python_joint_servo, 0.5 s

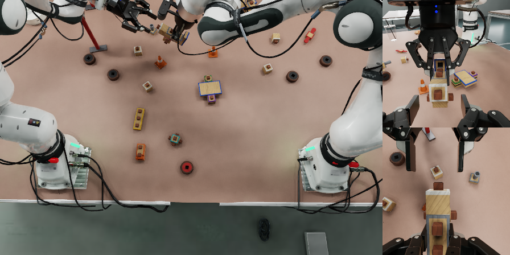R joints 16 36 42 -101 -28 148 -3, 437 80 179, 13 37 -92, 95 -31 1, 32. L joints -11 20 -5 -120 -71 106 138, 461 166 212, -31 -87 -39, -94 34 -1, 64. Camera -264 -1 1123, 31 1 -95, 1 -100 0
right.servo_j([0.275, 0.620, 0.729, -1.757, -0.484, 2.576, -0.059])
right.gripper.move(0.032)
left.servo_j([-0.191, 0.341, -0.093, -2.086, -1.243, 1.845, 2.415])
left.gripper.move(0.064)

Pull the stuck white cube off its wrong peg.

right.servo_j([0.275, 0.620, 0.729, -1.757, -0.484, 2.577, -0.059])
right.gripper.move(0.000)
left.servo_j([-0.232, 0.370, -0.129, -2.086, -1.307, 1.915, 2.417])
